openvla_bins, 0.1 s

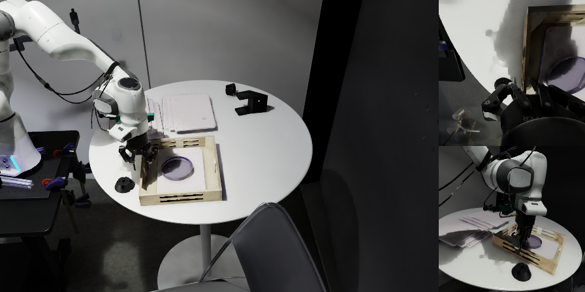R -283 74 1393, -1 78 63, 100 -4 7, 44. Camera 1006, 0 -76 -65

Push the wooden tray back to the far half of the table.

128 128 128 128 128 128 127
